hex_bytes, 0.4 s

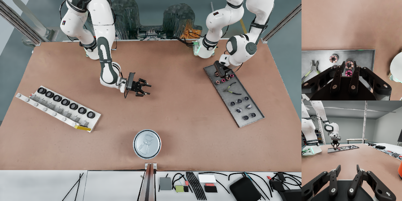R -22 802 370, 96 23 -15, -15 -1 -99, 61. L 561 887 553, -3 99 13, -33 -13 93, 36. Camera 943, -2 94 33, 100 2 0

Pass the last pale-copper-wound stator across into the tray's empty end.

7FA8008008008008005088057EF88A7FD8087FAFFF
